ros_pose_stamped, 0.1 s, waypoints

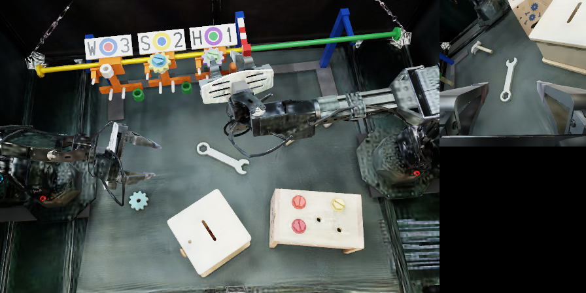R 169 -3 331, 89 24 -40, 22 -97 -8, 37. L -2 177 177, -4 -89 -46, -81 30 -50, 62. Camera -309 23 1003, 37 -1 -93, -6 -100 -2
right_pose: {position: {x: 0.1689, y: -0.0032, z: 0.3307}, orientation: {x: -0.833, y: -0.073, z: -0.541, w: 0.095}}
right_gripper: {position: 0.0368}
left_pose: {position: {x: -0.0017, y: 0.1768, z: 0.1766}, orientation: {x: 0.378, y: -0.767, z: 0.453, w: 0.252}}
left_gripper: {position: 0.0616}

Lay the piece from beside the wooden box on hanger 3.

right_pose: {position: {x: 0.1294, y: -0.0490, z: 0.3220}, orientation: {x: -0.891, y: -0.025, z: -0.415, w: 0.181}}
right_gripper: {position: 0.0382}
left_pose: {position: {x: 0.0011, y: 0.1601, z: 0.1336}, orientation: {x: 0.498, y: -0.662, z: 0.481, w: 0.285}}
left_gripper: {position: 0.0635}
